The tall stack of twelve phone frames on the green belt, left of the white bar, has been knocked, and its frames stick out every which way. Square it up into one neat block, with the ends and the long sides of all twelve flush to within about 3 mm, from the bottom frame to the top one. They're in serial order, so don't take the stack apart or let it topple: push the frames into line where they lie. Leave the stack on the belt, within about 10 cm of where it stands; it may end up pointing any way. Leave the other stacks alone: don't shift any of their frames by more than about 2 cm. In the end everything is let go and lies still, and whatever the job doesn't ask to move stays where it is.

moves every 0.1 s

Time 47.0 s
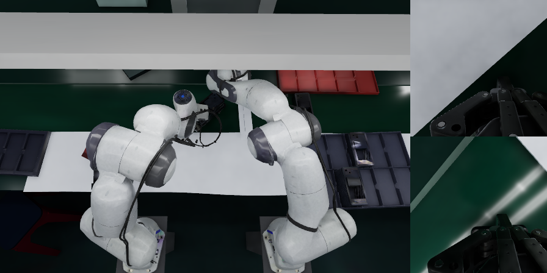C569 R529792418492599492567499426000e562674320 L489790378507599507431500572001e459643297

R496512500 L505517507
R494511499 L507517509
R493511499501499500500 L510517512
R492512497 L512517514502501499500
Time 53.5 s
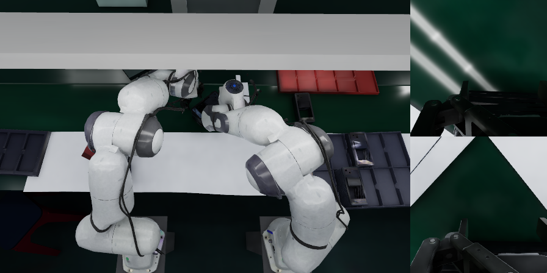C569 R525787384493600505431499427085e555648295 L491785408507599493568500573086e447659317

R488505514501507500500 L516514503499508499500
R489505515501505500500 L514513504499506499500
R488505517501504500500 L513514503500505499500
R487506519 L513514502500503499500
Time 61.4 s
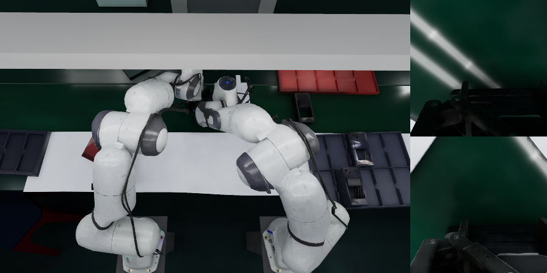C569 R519791392493599507427500432085e550655299 L497791407509599491573500568086e450663320

R502500497
R501501498
hold
hold
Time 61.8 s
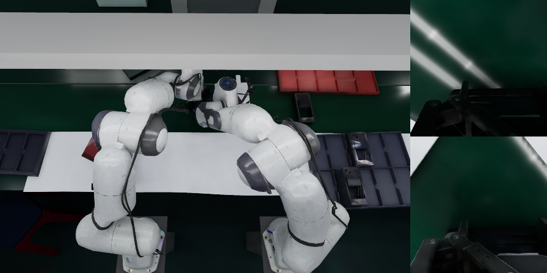C569 R519791392493600507427500432085e550654299 L497791407509599491573500568086e450663320

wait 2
R499500502 L501500499
R498500504 L503500498
R497500506501500500500 L505500497
R496500507 L506500496
R494500509 L508500494
R493500510 L509500492
R493501511 L508500491
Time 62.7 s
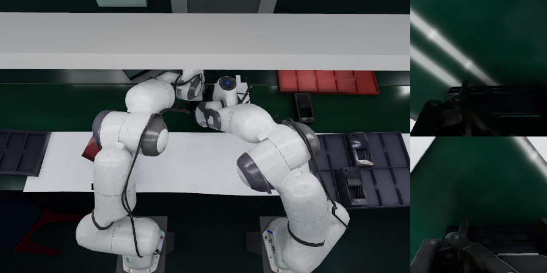C569 R519791392493599507427500432085e550654299 L499791407509599491573500568086e450663320

R493502510 L507500490
R494503510 L506500490
R494503510 L506500490
R495503508 L506500490
R497503506 L506500490
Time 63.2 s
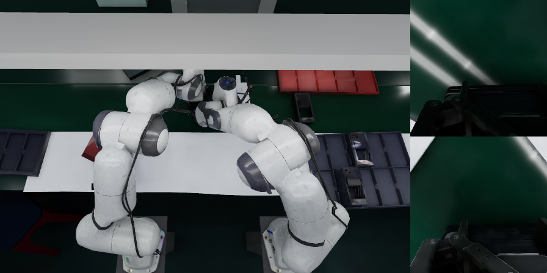C569 R518791392493599507427500432085e550654299 L499791407509599491573499568086e450663320

R500502503 L502499494
R503501500 L499498498
R504500497 L494498500
R506500493501500501500 L489497503
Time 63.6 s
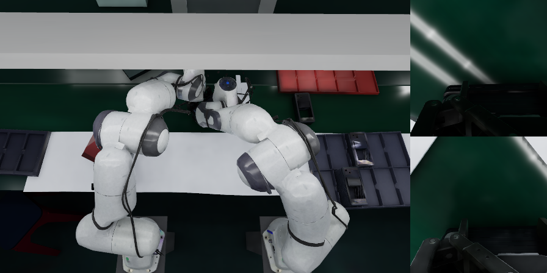C569 R519791391493599507427500432085e550654299 L500791406509599492573499568086e451663320

R506499491 L487497503
R505498489 L484497504
R502500493 L485499504499500500500
R500502497 L488502503
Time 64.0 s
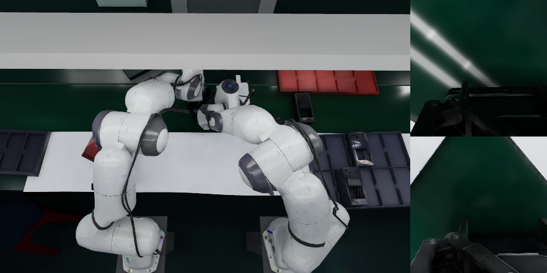C569 R521791389492599507427499432085e551653298 L498791407509599492572499569086e450663320

R498505502 L491504501
R497507506502500501500 L493506500
R498507507 L494506500
R498507510 L496505501498501499500
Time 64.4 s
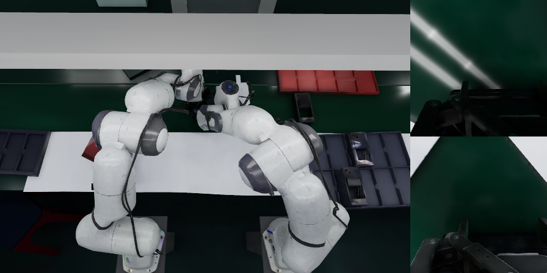C569 R520791389491599508427499432085e551652298 L498792406509599491572500569086e450664320

R499507512 L498503501
R499507512 L498501502
R499507511 L498500502
R499507511 L498500503
R498507511 L498500503
R498507511 L498500503
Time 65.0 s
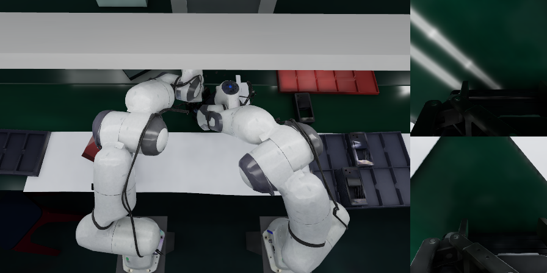C569 R520791389491599508427499432085e551653298 L498793406509599490572500569086e450664320

R498507511 L497500503
R499507510 L498500503
R499507507 L498500503
R500505504 L498500502
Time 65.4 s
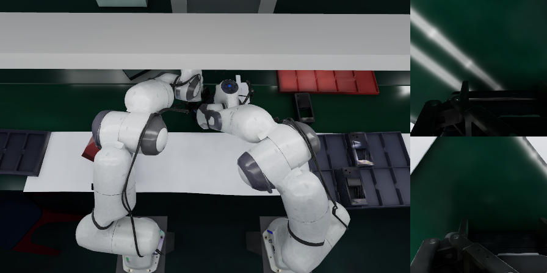C569 R519793391491599509427500432085e550654299 L497792407510599490573500569086e450664320

R499502502
hold
R499497499
R500497498
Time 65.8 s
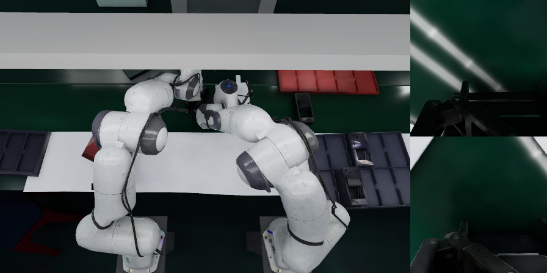C569 R519794392491599509427500432085e550655300 L497793407510599489573500568086e449665321

R500497498
R500497498
R500497498
R501497498
R501497498
R501497498
R501497498
R501498497
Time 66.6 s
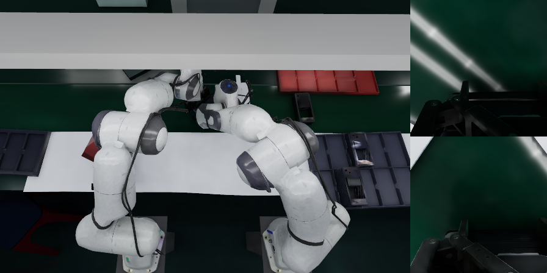C569 R519793392491599509427500432085e550655300 L497793407510599489573500568086e449665321

R501499497
R502500496
R502500496
R501501497
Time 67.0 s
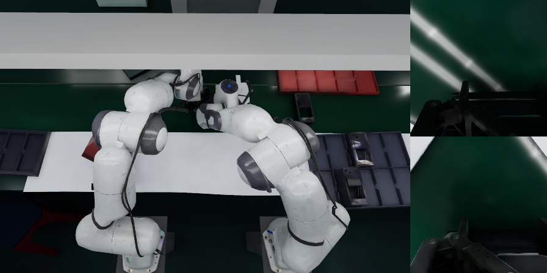C569 R519793392491599509427500432085e550655300 L497793407510599489573500568086e449665321

hold
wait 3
R499500502 L502500499
R498500503 L504500499
R497500504 L506500498
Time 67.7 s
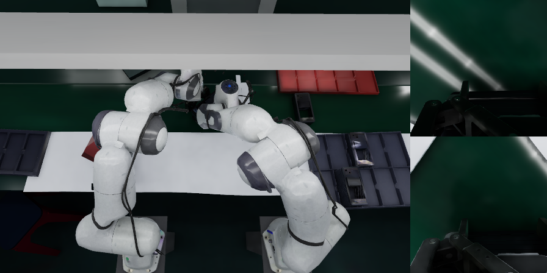C569 R519793392491599509427500432085e550655300 L498792407510599489573500568086e449665321

R496500506 L507500497
R494500508 L507500495
R493500509 L507501493
R492501509 L506501492
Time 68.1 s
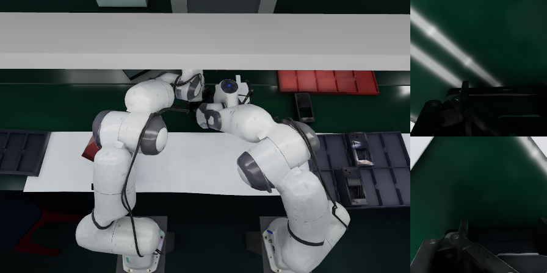C569 R519793392491599509427500432085e550655300 L499792406511599489574499568086e450665321

R492502509 L506501491
R493502510 L506501491
R493502510 L505501492
R495502508 L505501492
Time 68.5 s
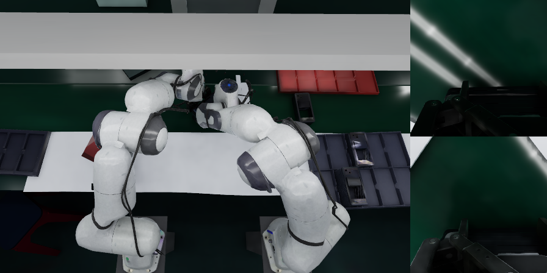C569 R519793392491599508427499432085e550655300 L499792406511599489573499568086e450665321

R497502507 L505501492
R500502504 L502501496
R503501500 L499500500
R505501496 L495500502
R507500492 L491500504
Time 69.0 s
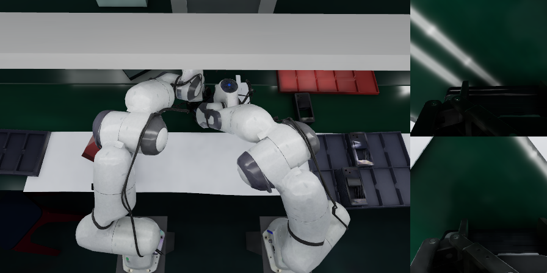C569 R519793391491599508427499432085e550655299 L500792406511599489573500568086e450665321

R507500492 L491500504
R506499491 L488499505
R505498490 L486499506
R503499493 L486500505
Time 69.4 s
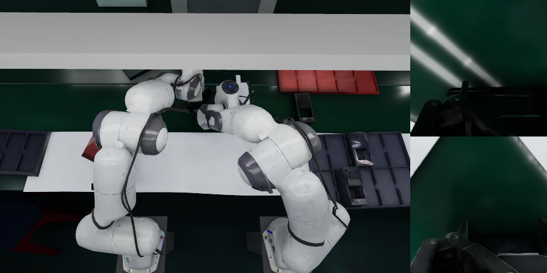C569 R520793390491599508427499432085e551654299 L499792406511599489573500569086e450665321

R501500496 L488501505
R500501500 L491502504
R500503502 L493502505501501501500
R502503503501500499500 L495502506
R503503505500501499500 L496502508502500501500
R503503505 L496501508
R503503505 L496501508
R503503504 L495501509
R503503504 L495501509
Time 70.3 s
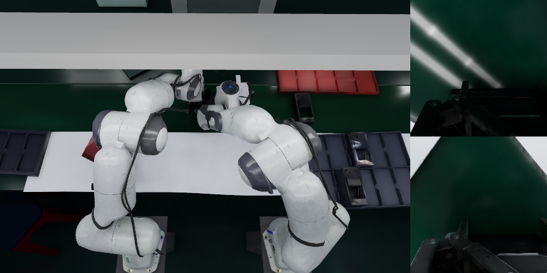C569 R520793390491599508427499432085e551654299 L499793406510599489573500569086e449665321

R502503504 L495501509
R501503503 L495501508
R501503502 L497501507
R500503502 L499501505
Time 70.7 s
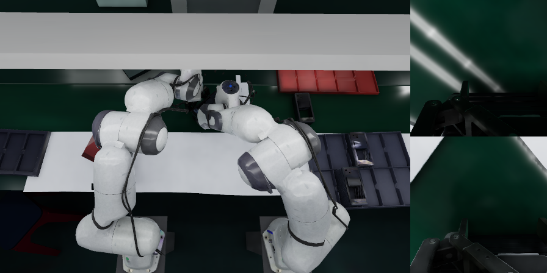C569 R521793390492599508427499432085e550654299 L497793407510599490572500569086e449665321

R500503501 L500501504
L501502503
L500502502
L499502501
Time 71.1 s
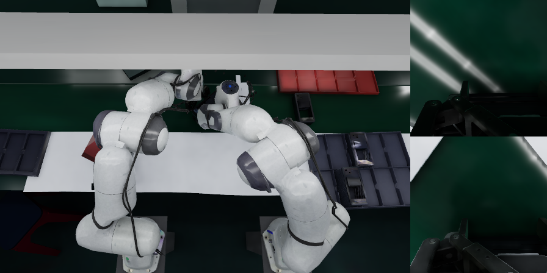C569 R521794391492599508427500432085e550655300 L498793408510599491572499569086e450665321

L499502500
hold
hold
hold
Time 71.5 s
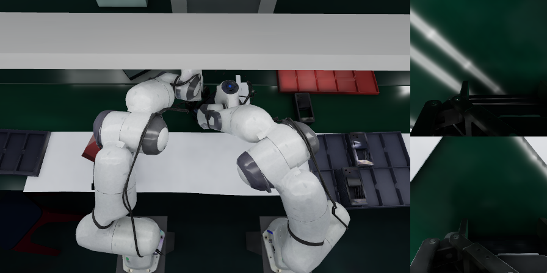C569 R521794391492599508426499432085e550655300 L497793408510599491572499569086e450665321

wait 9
R501500499 L500502499
R501503499 L500505499
R500507499 L499509498
R500510499 L499512497
R499511500 L500512497
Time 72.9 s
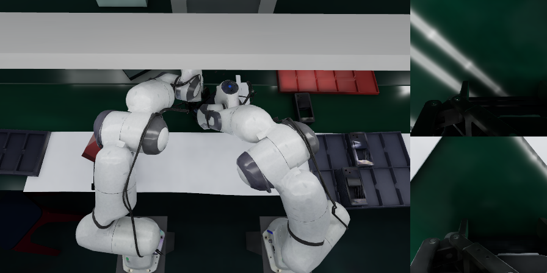C569 R521794391492599508426500432085e550655300 L497795408509599490573500569086e450666321

R498512502 L501511496
R496513504 L502505495
R494512507 L504506493
R492512509 L505508492
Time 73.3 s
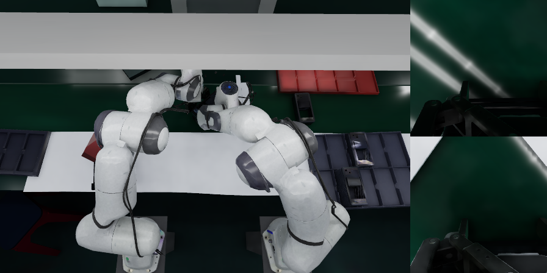C569 R521796390493599507426500432085e549656300 L497795407509599490573500569086e450666321

R491512511 L507508490
R490514511501499501500 L508508489500500500500
R490515511 L509509487
R491517510 L510508487
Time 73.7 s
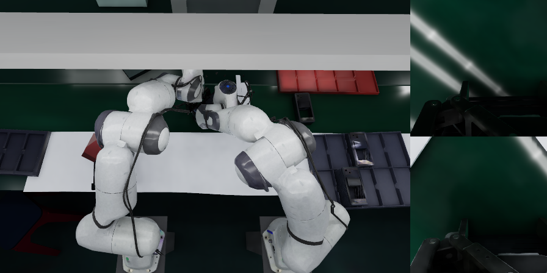C569 R519796392492599508427500432085e549657301 L498795407509599491574500568086e450666321

R492519510 L509507486
R493518509 L509507487
R493518508 L508507486
R493517509 L508507486
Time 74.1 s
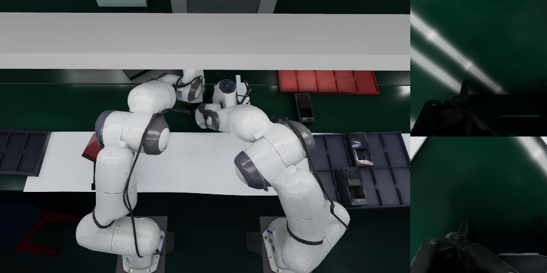C569 R518796393492599508427500432085e549657301 L499795407509599491574500568086e451666321

R492517509 L509507486
R493516509 L509507486
R493516509 L509508486
R493516508 L509508485
R493515508 L509508485
R493515508 L509508485
R493515508 L509508485
R493515508 L509508485
R493515508 L509508485
R500500500 L500500500500500500500
hold
hold
hold
hold
hold
hold
hold
R499500501 L500500498
R499501501 L500502496
R497502503 L502503494
R496503505 L503505493
R495504506 L504507492
R494505507 L506508491
R493505508 L506509490
R492506509501500501500 L507510490
R492506509 L508510490
R492506509 L508511489
R492506509 L508511489
R492506509 L508511489
R492506509 L508511489
R492506509 L508511489
R492506509 L508511489
R492506509 L508511489
R492505509 L508512489
R492505509 L508512489
R500500500500500500500 L500500500
hold
hold
hold
hold
hold
hold
hold
R499500501 L500500498
R499501502 L500502496
R497503503 L502503494
R496504505 L503505493
R495505506 L505507492
R493506507501500500500 L506508491
R493508508 L507510490
R492508509 L508511489
R492509509 L508511489
R491509510 L508511489
R491509510 L508511489
R491509510 L508512489
R491510510 L508512489
R491510510 L508512489
R491510510 L508512489
R491510510 L508511489
R491510510 L508511489
R491510510 L508511489
R500500500500500500500 L500500500
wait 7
R502500498501500501500 L499500501
R503499496 L497499503498499499500
R506497494502500502500 L495497506497499498500
R508495491503500502500 L493495509497499498500
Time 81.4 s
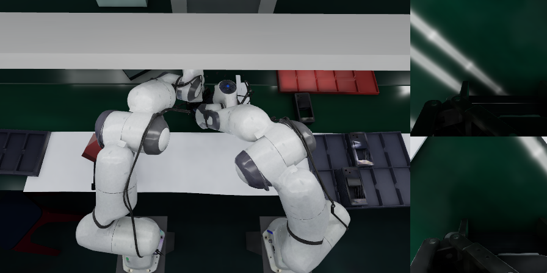C569 R519796393492599509426500432085e549657301 L498795408508599490573501568086e450666322

R511490487502500502500 L491491512497500497500
R512485484 L491487512498500497500
R512475482 L491479513498500497500
R513466482 L492471512498500497500
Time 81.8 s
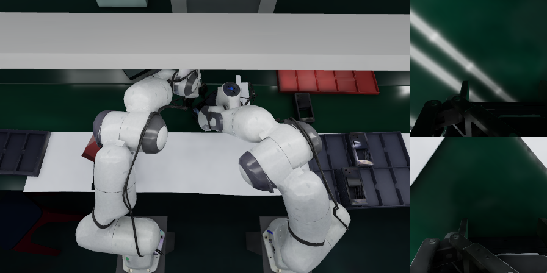C569 R521793390491599510426500433085e552653298 L494791412509599489573501568086e449667322

R515454482501498502500 L492459511498500497500
R517446481 L492449510498500497500
R516439480501498501500 L491439508498500497500
R514436478 L491432505498500497500
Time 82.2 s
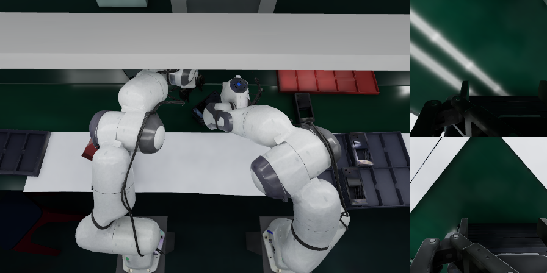C569 R525778388489599513427501432085e558644291 L491779417509599488573501568086e447665321

R510437479 L492432502498500497500
R508440480 L494435500498500497500
R505446484 L497442497498500497500
R503452488 L499448496499501497500
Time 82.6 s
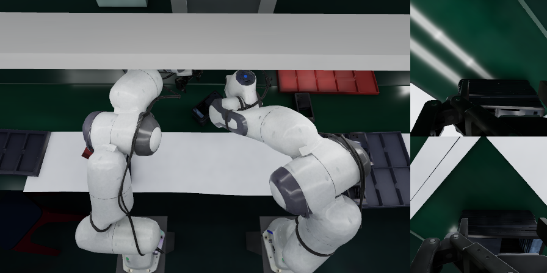C569 R528761385489599513428501431085e566635282 L489761419510599488573501569086e446659318

R502469491 L500465495
R501484493 L501479494
R501495494 L501490493
R500501495 L501495493498500498500
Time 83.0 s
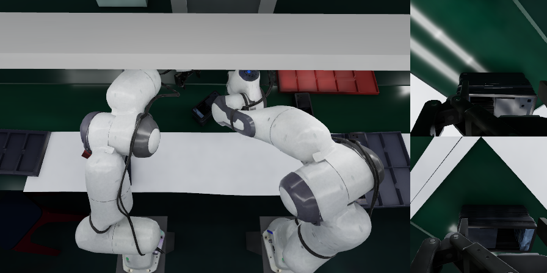C569 R528754383488599513428500431085e570633278 L489755419511599488573500568086e445657316

R500501496 L499496494
R499500498 L499496495
L499496497
L499497497
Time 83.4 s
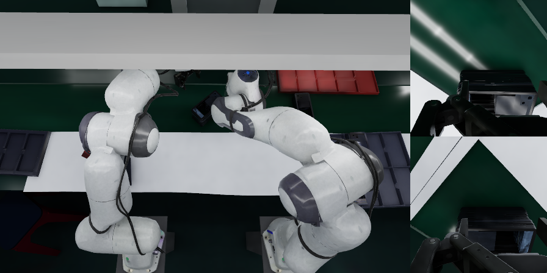C569 R528755382489599512427500432085e570633278 L489755418512598487573500568086e445657316

L499498497
L499499498
hold
hold
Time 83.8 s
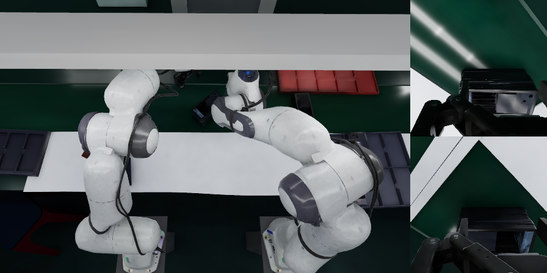C569 R528755382489599512427500432085e570633278 L489754417512598487573500568086e445656315

hold
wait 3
R494507504499500500500 L505509498502500501500
R489516506498500498500 L509517495503500502500
R484527508497500497500 L513527493505500503500
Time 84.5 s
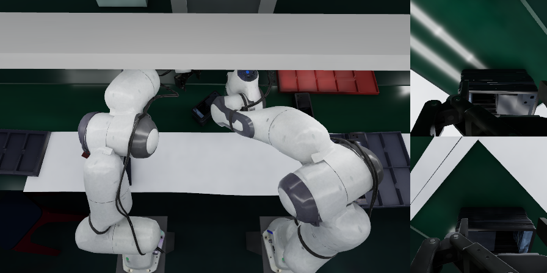C569 R528755382489599511427500432085e569633278 L490757417512598487573500568086e445656315

R481537512496501496500 L515533491505500505500
R480546514496501496500 L514537491505500506500
R480551515496502497500 L511539492506500507500
R482551515496502498500 L507538496506500507500
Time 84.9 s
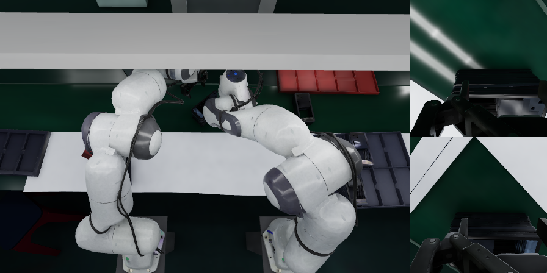C569 R523765384495600508427501431085e562638284 L495767412510599490574499567086e447656315

R484547514496502499500 L505537498506500506500
R488535513497502500500 L502528502505500506500
R491530512498503501500 L502526504504500505500
R492525510498503501500 L502524506504500505500
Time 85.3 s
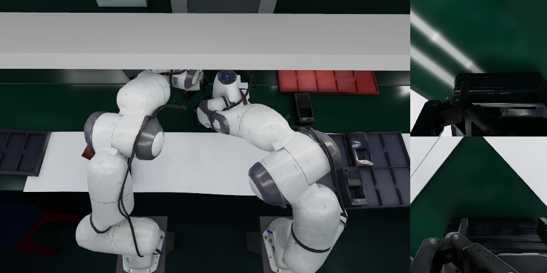C569 R521774386498600505427502432085e555644289 L496773410508599492574499567086e448656315

R493523508498502502500 L503524507504500505500
R492522507498502502500 L504523507504500505500
R492522506498502502500 L504521507504500504500
R493521506498502502500 L504519507504500504500
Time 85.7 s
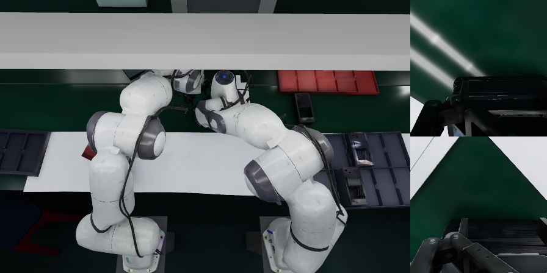C569 R520778387499600505427503432085e553646291 L497778409507600493574499567086e449658316

R493518505498502502500 L503516508503500504500
R493516506498502503500 L503513507503499504500
R492514506498502503500 L504511506503499503500
R492512507499502503500 L506510505503499503500
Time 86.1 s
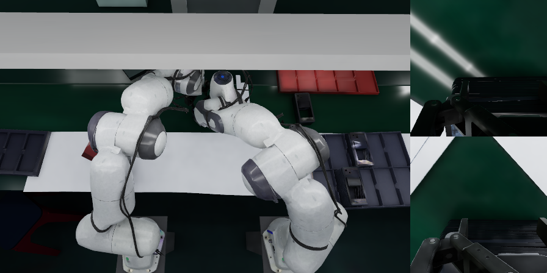C569 R519780388500600504427503432085e552648293 L497780409507600494574500567086e450658316

R491511508499502504500 L506510504502499503500
R492511506499502504500 L505509504502499503500
R494511504499502503500 L504508506502500503500
R495512503499502503500 L503508507502500503500
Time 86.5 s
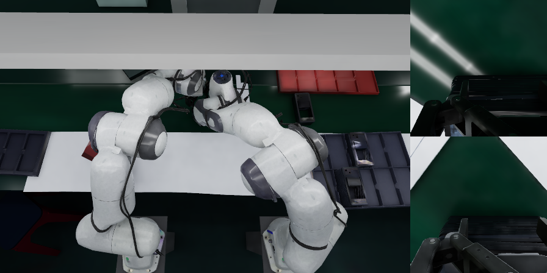C569 R518779389499600505427503432085e551649293 L498780408506600493574500567086e450658316

R496512502499502503500 L503508507502500503500
R496511502499502503500 L503508507502500503500
R495511502499502503500 L503507507502500502500
R496510503 L503506507
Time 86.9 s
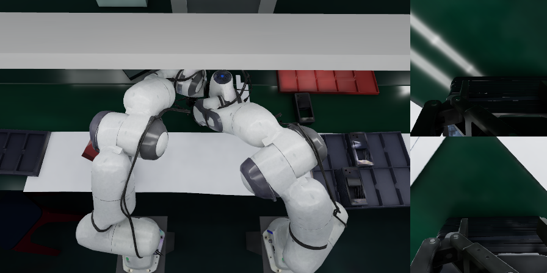C569 R518781389498600504425501434085e551649294 L498781408505600494574500567086e451659316

R498508503 L502503507
R499504503 L500501506
R500501502 L500499504
R500498501 L499499502
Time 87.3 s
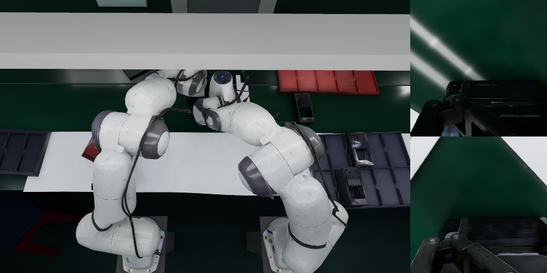C569 R517783390497600503425500434085e550651295 L499782410504600495574500567086e451660317

R500497500
R500497499 L499499498
R500498499 L500499498
R500498498 L499499498
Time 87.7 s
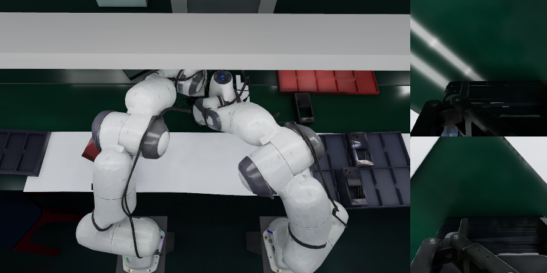C569 R517783390497600504425500433085e550651295 L499782410504600495574500568086e451660317

R500498498 L499499498
R500498498 L499499498
R500498498 L499499498
R500498498 L499499498
R500498498 L500499498
R501498498 L500499498
R501499498
R501499498
R501500497
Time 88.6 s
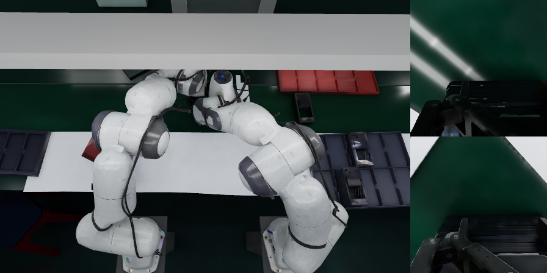C569 R517782390497600504425500433085e550651295 L499782410504600495574500568086e451660317

R501500497
R501501497
hold
hold
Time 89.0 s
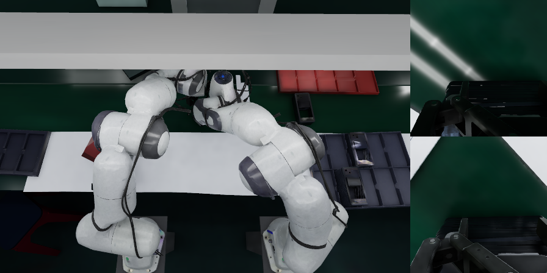C569 R517782390497600504425500433085e551651295 L499782410504600495574500568086e451660317

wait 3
L501499498
R500500501 L503499497
L503499496
R500500502 L504499496
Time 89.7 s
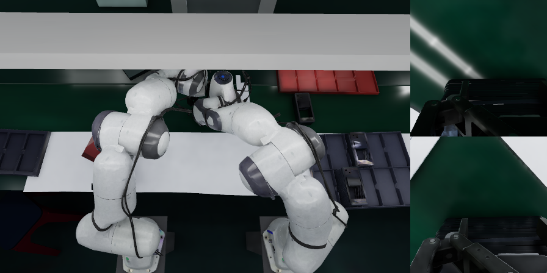C569 R517782390497600503425500433085e551650295 L500782410505600495574500567086e452660317

R499500503 L503499496
R499500504 L502499497
R498500505 L501499497
R498500507 L501499498
R497500507 L501499498
R497500508 L501499498
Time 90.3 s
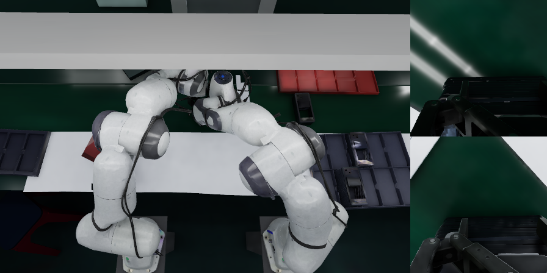C569 R517782390497600504425500433085e551650295 L500782409505600495574500567086e452660317

R498501508 L501499498
R498501507
R499502506
R499502506
